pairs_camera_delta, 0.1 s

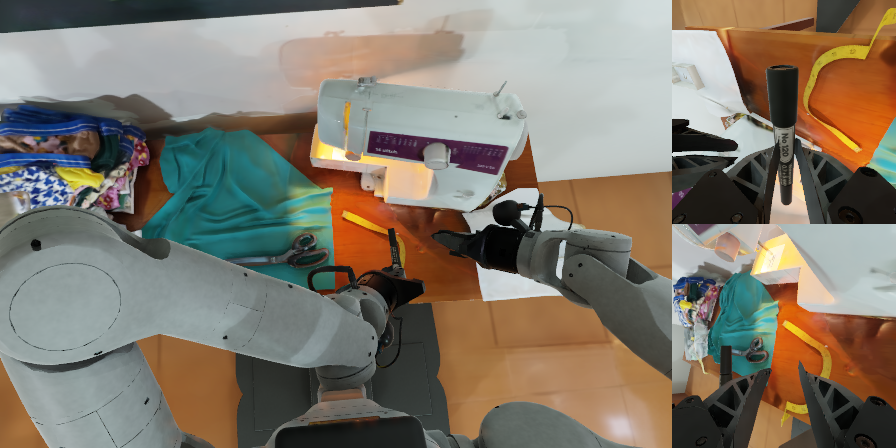R 192 21 765, -67 -14 73, 74 -3 67, 31. L 110 85 748, 42 -26 87, -87 16 46, 16. Camera 929, 0 -24 -97

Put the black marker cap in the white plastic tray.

R: position x=-55 y=+6 z=-36 rotation rx=+0.9 ry=-8.6 rz=-1.0 grip=+1 | L: rotation rx=-0.1 ry=-0.1 rz=-0.1 grip=-16
